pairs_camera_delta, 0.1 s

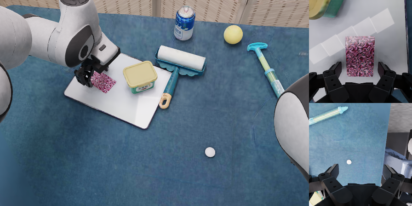R 264 66 594, -1 46 89, -8 88 -46, 85. L -186 -88 1017, 0 48 88, -59 71 -39, 69. Camera 876, 0 -48 -88

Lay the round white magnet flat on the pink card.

R: position x=-5 y=+2 z=+15 grip=-7 | L: position x=-1 y=-5 z=-8 rotation rx=+0.1 ry=-0.1 rz=+0.0 grip=-1
